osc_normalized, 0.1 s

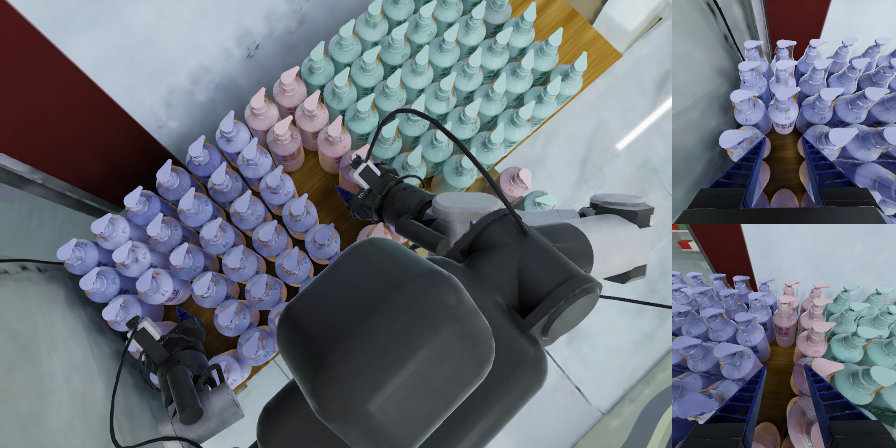R 300 -221 243, 82 12 -56, 15 -99 0, 55. L 338 250 235, 75 -5 -66, -6 -100 0, 55. Camera 119 -17 1230, 12 -12 -99, -69 -72 0

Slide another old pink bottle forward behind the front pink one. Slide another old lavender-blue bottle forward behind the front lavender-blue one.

[0.088, 0.022, -0.007, 0.004, 0.032, -0.055, -0.08, 0.082, -0.003, -0.014, 0.004, 0.047, 0.001, -0.08]
